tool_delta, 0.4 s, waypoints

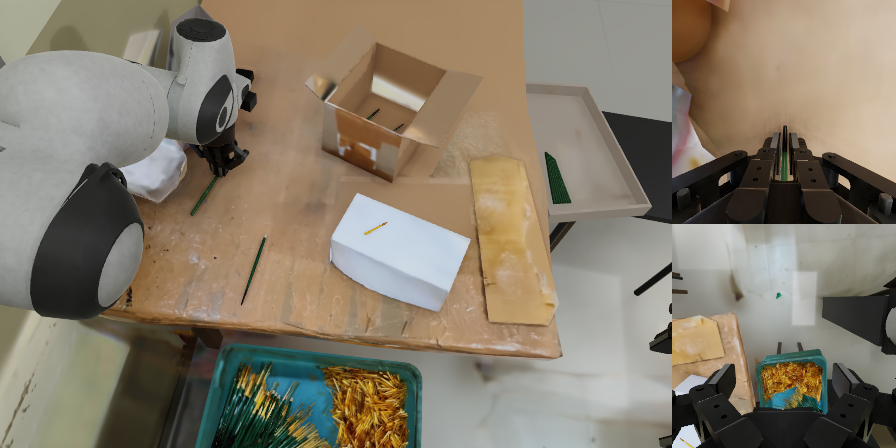R 318 494 105, 1 100 0, -21 0 -98, 85. L -232 794 604, -12 99 0, 92 11 -39, 8. Camera 816, 0 86 51, 100 0 0

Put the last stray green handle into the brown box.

L500499490500500500492
